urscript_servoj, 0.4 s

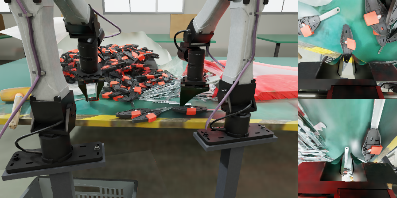R joints 4 91 47 -46 0 115, 254 -179 13, -1 0 -100, -93 36 1, 19. L joints -18 85 51 -36 -9 -22, 277 153 55, 37 4 -93, 9 -100 -1, 29. Camera -462 124 316, 91 -22 -36, -23 -97 0
servoj([0.0726, 1.5929, 0.8244, -0.8081, -0.0004, 2.0060]) # right
rq_move(198) # right
servoj([-0.3158, 1.4907, 0.8924, -0.6258, -0.1552, -0.3809]) # left
rq_move(170) # left

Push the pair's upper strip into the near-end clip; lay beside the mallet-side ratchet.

servoj([0.0743, 1.5912, 0.8237, -0.8203, 0.0025, 2.0077]) # right
rq_move(200) # right
rq_move(255) # left
